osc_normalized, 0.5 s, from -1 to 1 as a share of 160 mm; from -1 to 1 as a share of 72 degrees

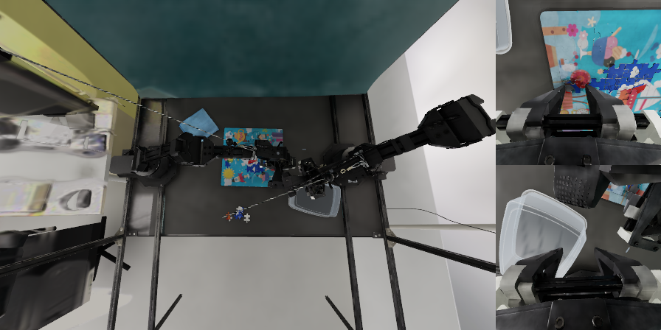R -81 -242 100, 2 -3 -100, 96 28 1, 51. L -3 -125 27, 0 -2 -100, 5 100 -2, 33. Camera -156 -10 807, 20 2 -98, 0 -100 -2

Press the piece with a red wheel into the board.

[0.003, 0.003, -0.001, 0.000, 0.000, 0.000, -0.65, 0.006, -0.003, 0.003, -0.002, 0.000, -0.001, 0.21]
